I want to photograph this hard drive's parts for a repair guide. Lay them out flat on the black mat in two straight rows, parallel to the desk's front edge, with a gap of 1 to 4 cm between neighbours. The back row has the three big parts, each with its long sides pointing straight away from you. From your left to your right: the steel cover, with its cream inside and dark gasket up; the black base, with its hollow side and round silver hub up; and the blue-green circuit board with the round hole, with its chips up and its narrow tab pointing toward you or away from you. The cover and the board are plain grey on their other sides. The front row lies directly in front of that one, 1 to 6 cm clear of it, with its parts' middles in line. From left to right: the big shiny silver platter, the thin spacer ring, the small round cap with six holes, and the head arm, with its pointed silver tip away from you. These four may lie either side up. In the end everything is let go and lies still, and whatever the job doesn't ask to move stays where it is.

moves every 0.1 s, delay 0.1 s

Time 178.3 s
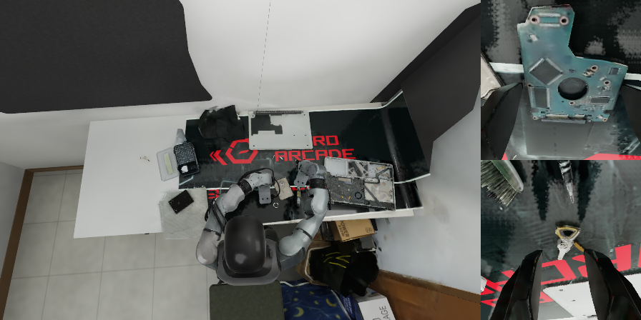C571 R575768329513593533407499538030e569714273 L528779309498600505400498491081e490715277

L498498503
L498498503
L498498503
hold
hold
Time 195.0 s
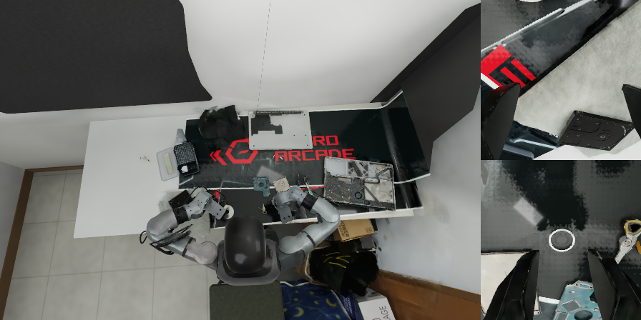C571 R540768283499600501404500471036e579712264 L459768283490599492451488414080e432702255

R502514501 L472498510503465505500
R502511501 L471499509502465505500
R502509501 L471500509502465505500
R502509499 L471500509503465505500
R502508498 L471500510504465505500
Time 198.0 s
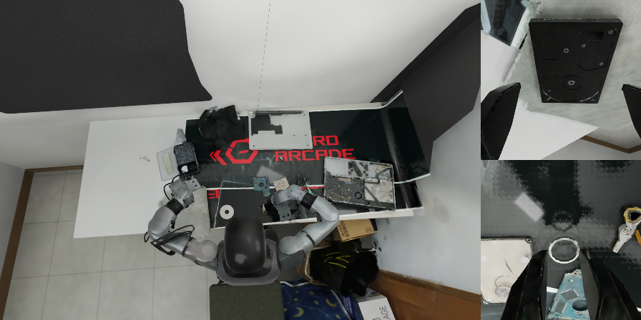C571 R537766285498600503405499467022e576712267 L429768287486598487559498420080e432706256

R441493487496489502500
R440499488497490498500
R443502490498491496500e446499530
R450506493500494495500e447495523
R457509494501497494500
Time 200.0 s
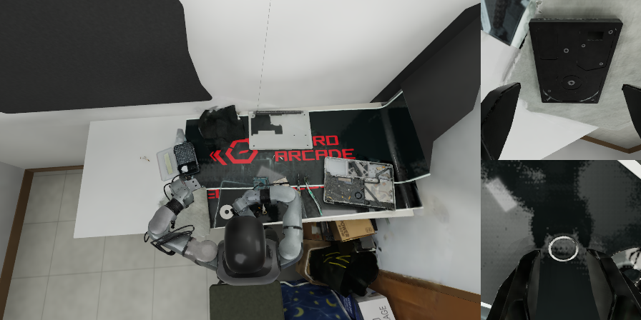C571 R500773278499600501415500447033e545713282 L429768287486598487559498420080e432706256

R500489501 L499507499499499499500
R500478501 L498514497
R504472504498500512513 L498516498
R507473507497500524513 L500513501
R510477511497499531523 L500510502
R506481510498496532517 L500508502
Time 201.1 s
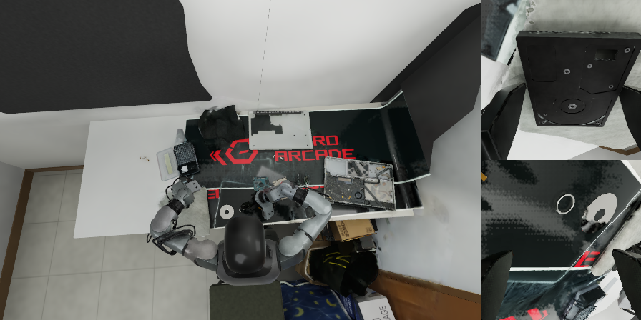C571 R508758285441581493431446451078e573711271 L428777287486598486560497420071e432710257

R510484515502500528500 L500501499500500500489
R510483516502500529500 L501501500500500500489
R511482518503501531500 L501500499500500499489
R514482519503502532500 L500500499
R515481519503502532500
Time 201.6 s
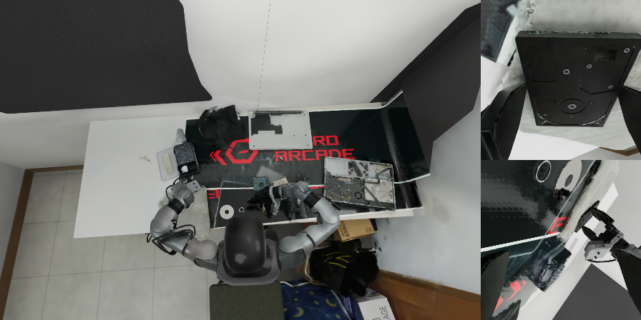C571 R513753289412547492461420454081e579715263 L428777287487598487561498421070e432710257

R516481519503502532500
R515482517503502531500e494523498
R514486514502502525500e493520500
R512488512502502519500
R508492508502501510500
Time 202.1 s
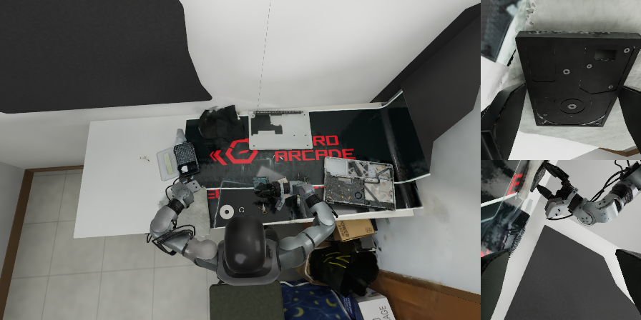C571 R519747295400505494498411454081e578723261 L428777287487598487561497421070e432710256

R504497504501501504500
R502499501
R501498501
R501498501
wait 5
L500487500
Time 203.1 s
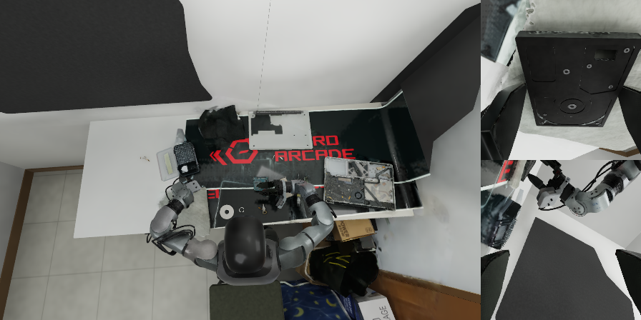C571 R521746297400499495503412453081e577724261 L428777287487598487561497421070e432709256

L500475500
L516469503499498490490
L531472505498496481490
L543480507500495472490
L546483509504494469490
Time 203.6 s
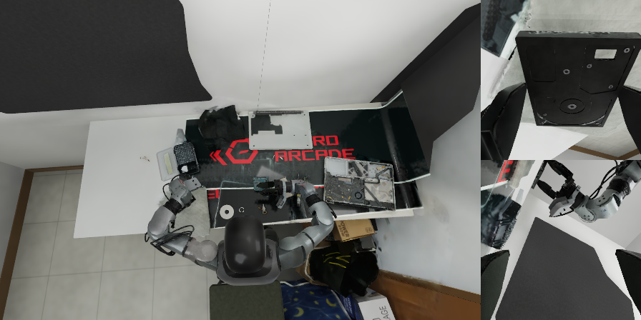C571 R521746297400499495503412453081e577724261 L436768287505599485563485423070e432706256

L550484510504493467490
L555483512501492467490
L557482512498492467490
L558481511496493467490
L555481511495492467490
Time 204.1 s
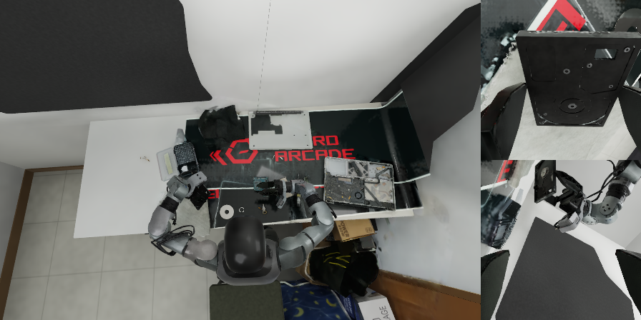C571 R521746297400499495503412453081e577724261 L458764290546588488559459430070e432708256

L555480511494493467490
L554479511493494467490
L553478511494495466490e512526512
R495501500500502499500 L552478510493495466490e514529512
R491501500499503497500 L551476511493496466490
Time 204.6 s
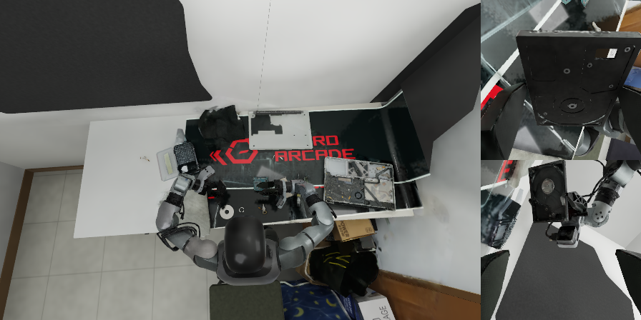C571 R520746297400499496503411454081e577724261 L485758293585551486535425444070e437717262

R482500500500502499500 L548474512493497468490
R475499499501499501500 L545478510493498469490
R475499499500497502500 L535481508495498475490
R480499500 L528483507497497480490
R489499500 L516486505500498488490
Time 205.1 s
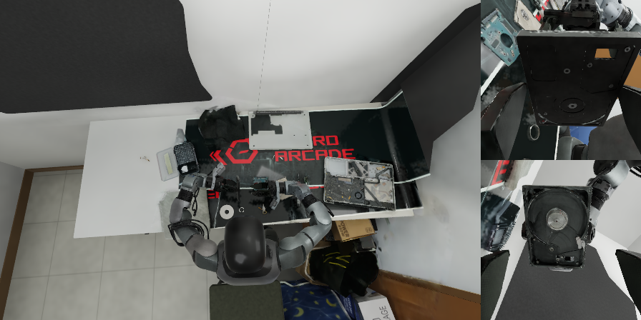C571 R512745297400499496503412453081e576726262 L504751297598513488506412453070e443727266

R494501499 L510490502501499493490
R496500498 L504492501501500496490
R497501499 L504493500501501497490
R497500499 L504492500501501497490
R497501499 L504492500501501497490
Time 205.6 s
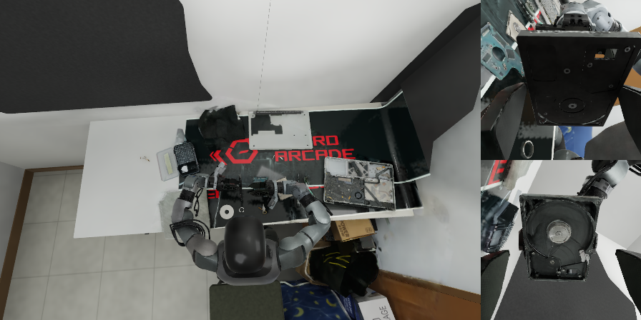C571 R511745296400499496503412453081e575726262 L506750298599509489503412453070e444729266

L504493500
L503496500
L502498500
hold
hold
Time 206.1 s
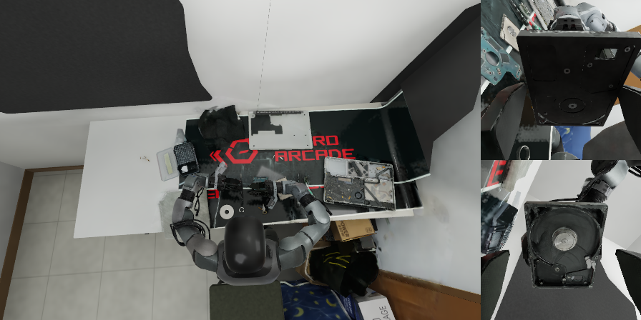C571 R511746296400499495503411454081e575726263 L507749298599507489501412452070e445729266

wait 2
R495497501
R490495503
R486495502
R484496500
R485497500
R484497500
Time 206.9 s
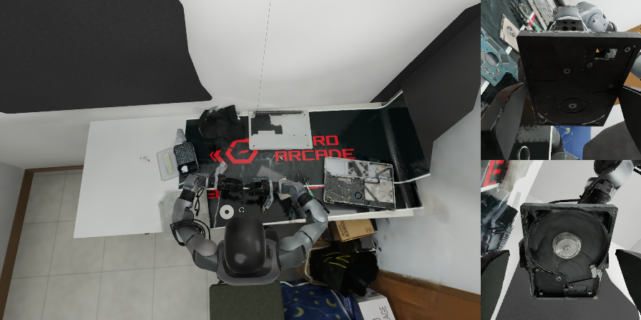C571 R505745297400500495502411454081e573727264 L507749298599507489501412452070e445729266

R490497500
R495497500
R499497501502500502477
R500497501502500502477
R500497501501500501486
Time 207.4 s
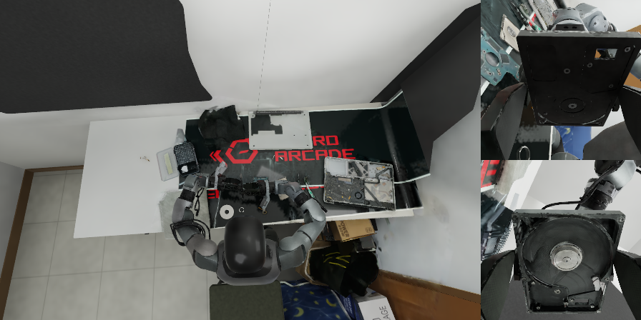C571 R503745296400499495503411454070e572728265 L507749298599508489501412452070e445729266

R500498501501501500489
R500498501501501500489
R500498501501501501489
hold
hold
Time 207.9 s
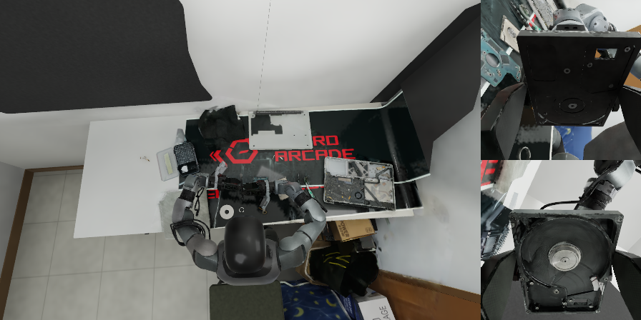C571 R503745296400499495503411454070e572728265 L507748298599507489501412452070e445728266

hold
hold
L499500499500501500514
L499500499500501500513
L500501500500500501510
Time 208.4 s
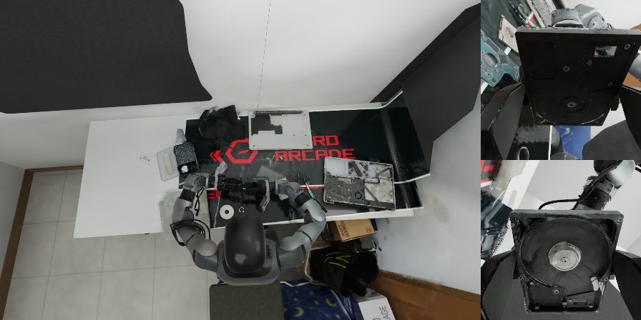C571 R503744297400498496503412452070e572728264 L507747297599505488499412452080e445728266

R500502498 L499504501
R500502498 L499503501
R500502498
hold
L486501500
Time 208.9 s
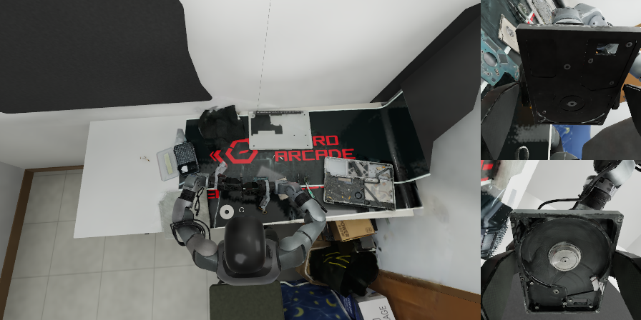C571 R503744297400498496503412453070e572728264 L507748297599507488500412452081e444728266

L472501500
R500503500499501494490 L455504499502499509500
R499505501497502488490 L447507498503498517500
R499508502495504479490 L453508497504495526500
R498509503493504474490 L464509496503492529500
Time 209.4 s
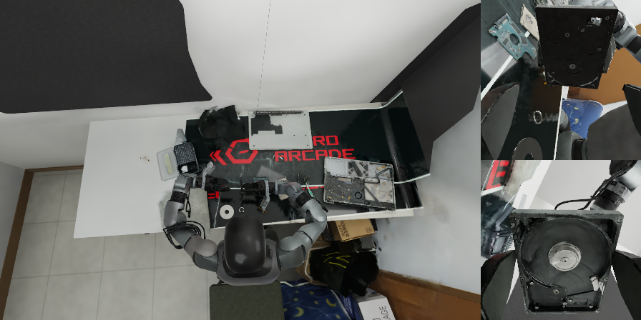C571 R503746297400508497494411455070e573727265 L491750297598520492514414450081e439722263

R499510503492505470490 L466511496503495532500
R499510502492506469490 L464508496504499531500
R501511501491506468490 L457513497503502534500
R501512500491506468490 L453517495502502535500
R501512501491507469490 L452517495501502535500
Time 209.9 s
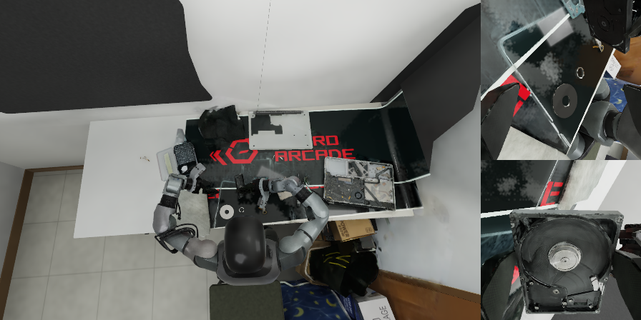C571 R501751299417556502446423466070e571718270 L470755296575567497555436446081e433712259

R501513501491508469490 L451516495501501536500
R502512502492508468490 L451515496502501536500
R503512503493509468490 L450515495502500536500
R504513503493510468490 L451514496503500535500
R504513504493511468490 L452512496503501534500
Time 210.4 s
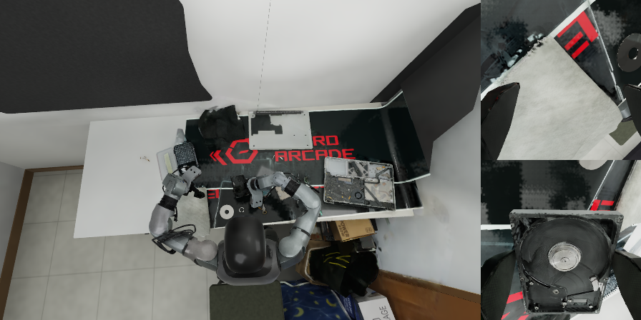C571 R499755299449586503416451476070e562713277 L450760294537593497576468443081e433707257

R504512505495513468490 L460509498502500528500
R506511506497514468490e462496511 L468506499502499522500
R507520506498513472490e465502507 L481504500502499513500
R506526506497510478490 L490501500501499506500
R507526507499507486490 L495501500
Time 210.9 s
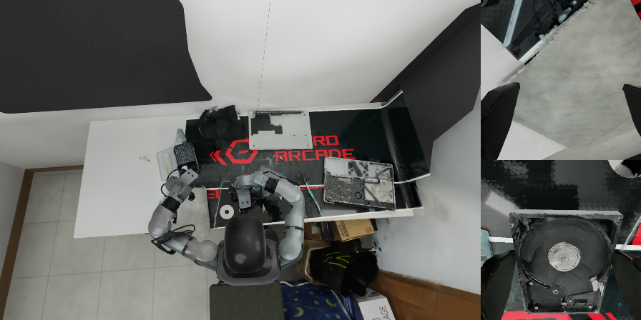C571 R498763299491600501401491490070e547711282 L437762293506600499580494441081e432706257

R506521508501504493490 L495500501
R505517507502502497490 L496500501
R504516506 L496500501
R503510505 L497500501
R503504505 L498500500
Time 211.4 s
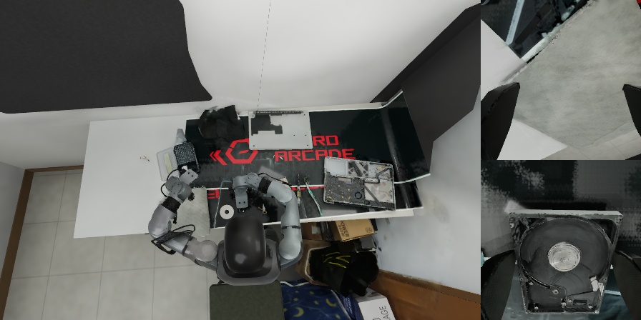C571 R499772300499600500400499495070e541715282 L436762293505600499581496441081e432706257

R502500504502500499514e498494501 Le500494499
R503500504502500499512e499493501 Le500493499
R503499504502501499509 L502501498
R502499503 L501503498
R501498503
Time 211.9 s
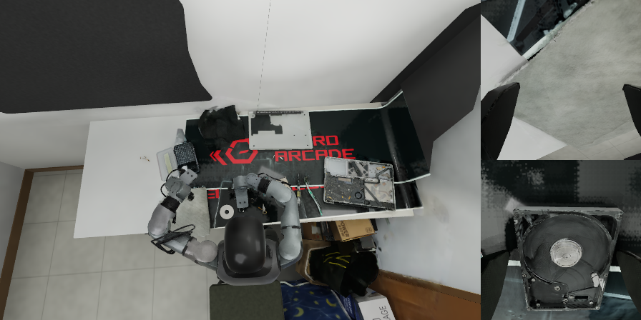C571 R500773300499600501400499495080e541714282 L435762292504600498581496442081e432704257

R501498503
R501499502
hold
hold
hold
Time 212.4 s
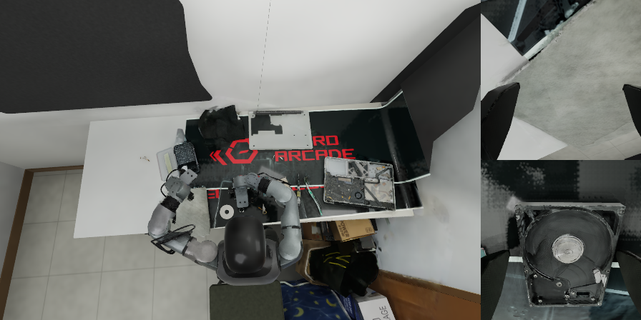C571 R500773301500600502400500495080e541713282 L435762293504600499581496442081e432704257

hold
R500489500
R500479500
R519474502499501502480
R536475503497502506480
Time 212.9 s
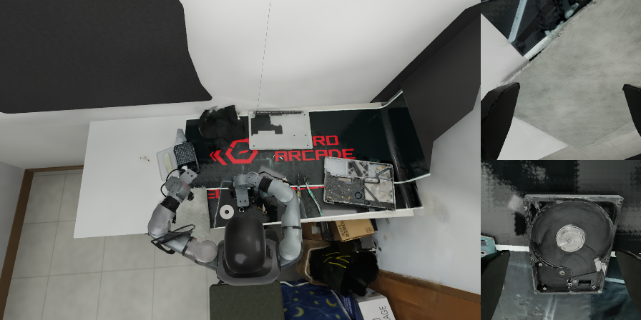C571 R502767302500600502400500497073e545711282 L435762293504600499581496442081e432704257

R555484506497505505467
R557494502497505503477
R559501503498507501484
R561504505499508500495
R561508507500509497500
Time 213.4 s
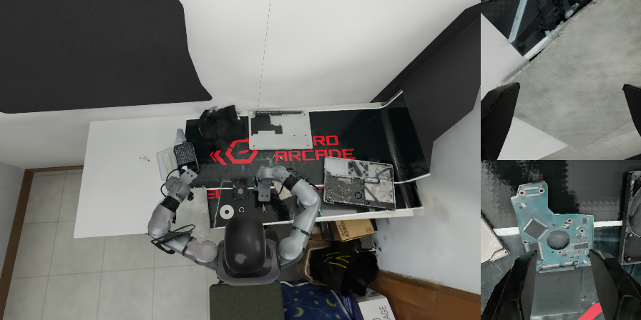C571 R527763306496600500400496509038e562707278 L435762293504600499581497442081e432704257

R561510509502511495500
R549510507501509496500
R540510505501506497500
R522507502
R514504500
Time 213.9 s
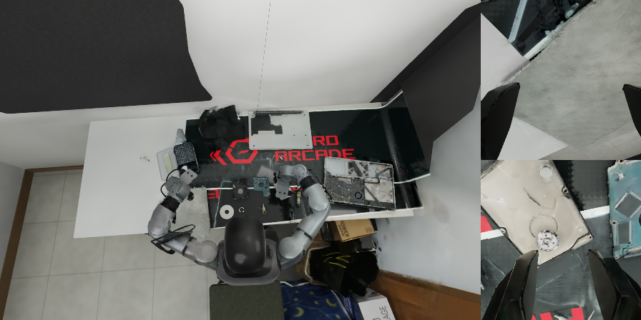C571 R548767310500600502402499522037e569707274 L435762293504600499581497442081e432704257

R505502499
R504502499
R504502499
R504502499
R503502499
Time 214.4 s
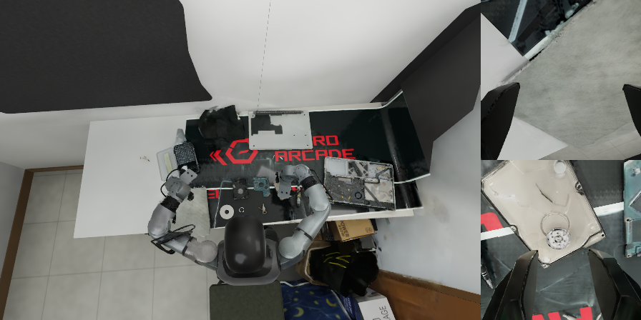C571 R549767310500600502402500522037e570707274 L435762293504600499581497442081e432704257

R502501499
hold
hold
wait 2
R501506501
R502512503
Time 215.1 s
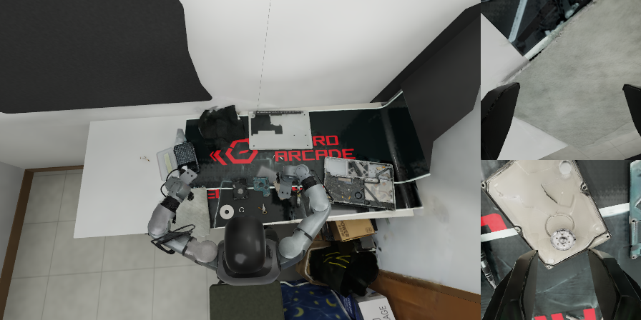C571 R550768310500600502403500522037e570707274 L435762293504600499581497442081e432704257

R502513503
R501509502
R500507500
R499507500
R499507500
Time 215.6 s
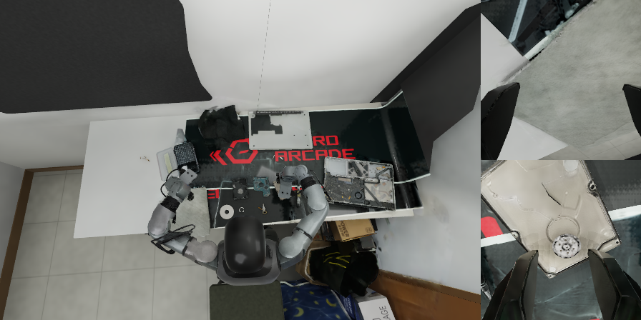C571 R550772310500600502402500522037e569709274 L435762293504600499581497442081e432704257

R499506501
R499506499
R498506497
R499506497
R499506497
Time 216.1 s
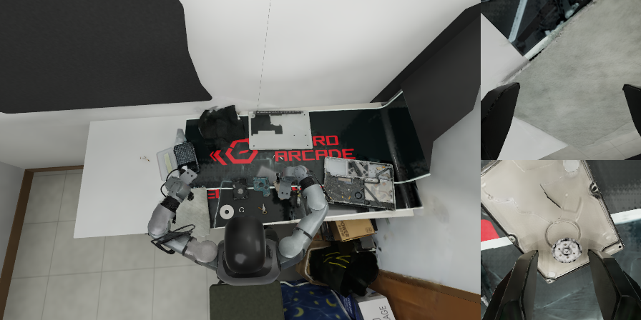C571 R550773310500600503402500522037e569710274 L435762293504600499581497442081e432704257

R499506497499500500495
R499506497499500500495
R499506497499500500491
R499506496498500500491
R499506496498500500491
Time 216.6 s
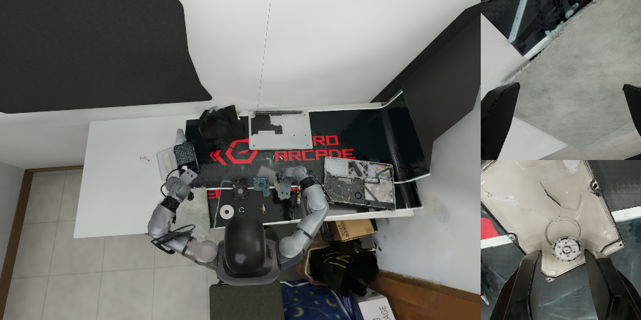C571 R550773311501600504403500522027e569710274 L435762293504600499581497442081e432704257

R499506495498500501491
R498506495498500501491
R497506495498499501491
R498506495498499500491
R498506495498499500495
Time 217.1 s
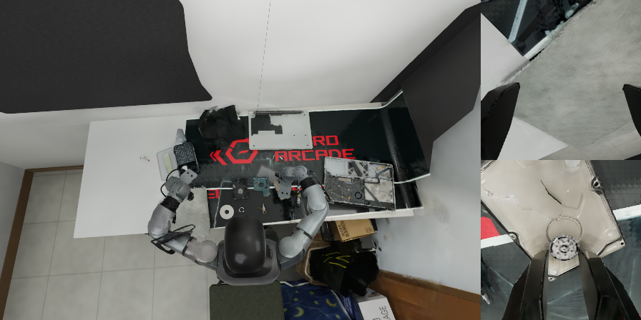C571 R551773311500600504403500523021e569710274 L435762293504600499581497442081e432704257

R497506495498499500495
R498506495498499500495
R498506495498500500506
R498506495
R498506495
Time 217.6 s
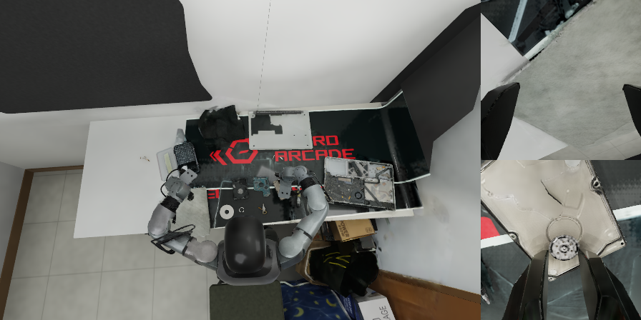C571 R551773311501600504403500523021e569710274 L435762293504600499581496442081e432704257

R498506495
R498506495
R500502497
R501498500
R499485499
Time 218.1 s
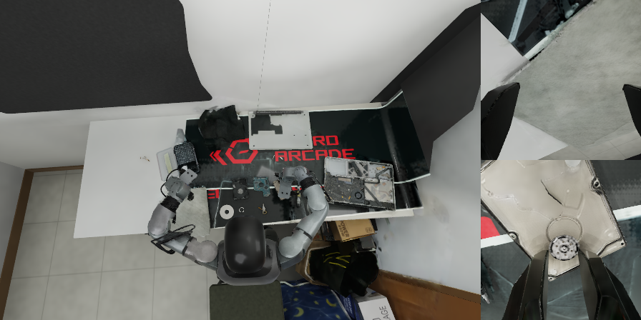C571 R551773311501600503403500523021e569709274 L435762293504600499581496442081e432704257

R498473498
R479472485498495502500
R462479472497490504500
R447488462497488503500
R441492459498489502500
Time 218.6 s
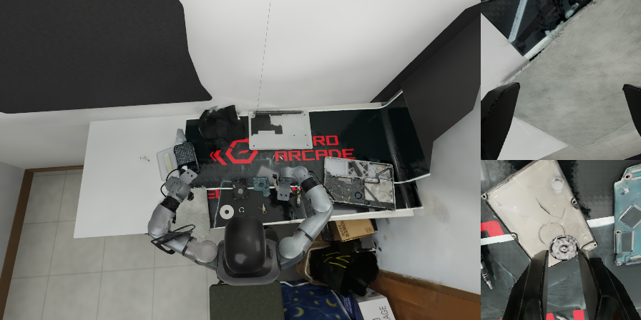C571 R545765305501600501401501517021e571706273 L435762293504600499581496442081e432704257

R438496456499490501500
R438497456500490500500
R442499458501491500500
R448501461502493501500
R465509472501495500500
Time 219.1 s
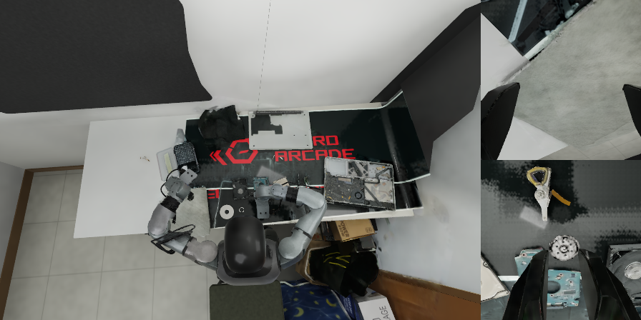C571 R519764286500600500400500500021e566708276 L435762293504600499581496442081e432704257

R478517482502497500500
R492519493
R497517496e492501504
R499514499e493497503
R500514498
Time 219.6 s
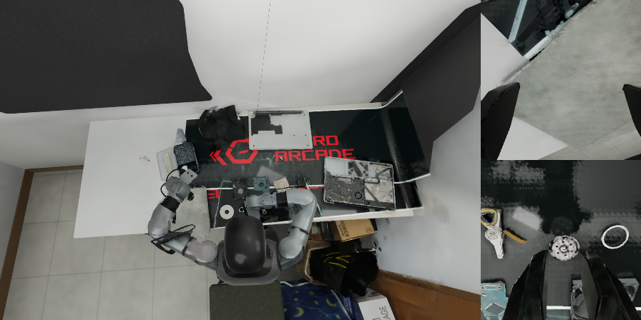C571 R512769281499600502400499497021e559712279 L435762293504600499581496442081e432704257

R500511497
R500506498
R499503498499499499514
R499502497499499499510
R499501497499499500505
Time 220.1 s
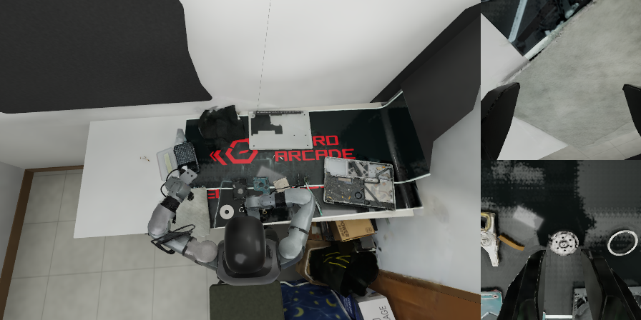C571 R512772281500600502400500498031e558712280 L435762293504600499581496442081e432704257

R500501497e498496501
R500501497e498496501
R500500498
hold
hold
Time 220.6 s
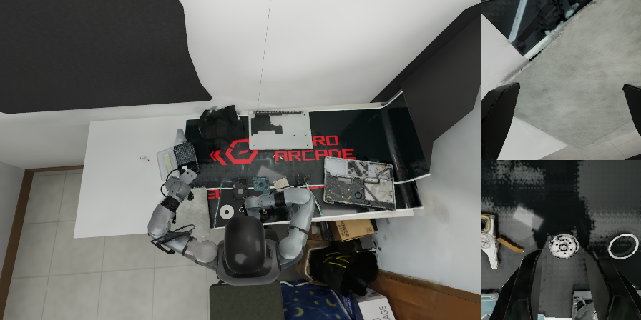C571 R512773280500600502400500497031e557711280 L435762293504600499581496442081e432704257

hold
hold
hold
hold
hold
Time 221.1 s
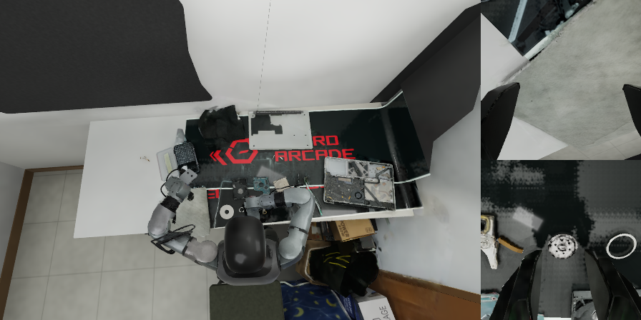C571 R512772280500600501400500497031e558710280 L435762293504600499581496442081e432704257

hold
R500490500
R500480500
R515475509502496502521
R529477517504493505521
R544485525507489504540
R548491528509486502529
